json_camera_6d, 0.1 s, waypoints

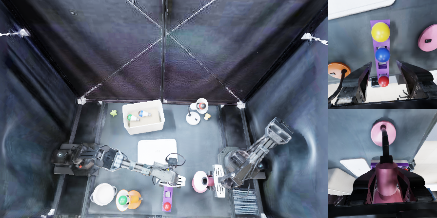R 229 390 998, -41 38 83, -4 90 -43, 34. L 33 421 1048, -1 45 89, 100 9 -3, 60. Camera 1230, 3 -44 -90
{"right": {"position": [0.229, 0.390, 0.998], "rotation": [0.913, 0.205, 0.352, -0.038, 0.904, -0.427], "gripper": 0.034}, "left": {"position": [0.033, 0.421, 1.048], "rotation": [0.098, -0.887, 0.452, 0.995, 0.094, -0.032], "gripper": 0.060}}

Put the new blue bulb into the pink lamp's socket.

{"right": {"position": [0.229, 0.390, 0.998], "rotation": [0.913, 0.206, 0.351, -0.039, 0.903, -0.428], "gripper": 0.000}, "left": {"position": [0.031, 0.426, 1.064], "rotation": [0.081, -0.891, 0.447, 0.996, 0.083, -0.015], "gripper": 0.060}}
